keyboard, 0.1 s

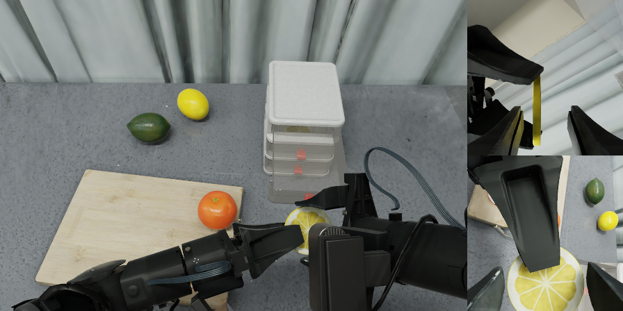R 90 416 217, -55 66 50, -5 -63 78, 57. L 65 432 220, 95 -8 30, -11 81 57, 31. Camera 653, 0 78 62, 100 0 0

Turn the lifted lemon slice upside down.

R> x4 L> x4
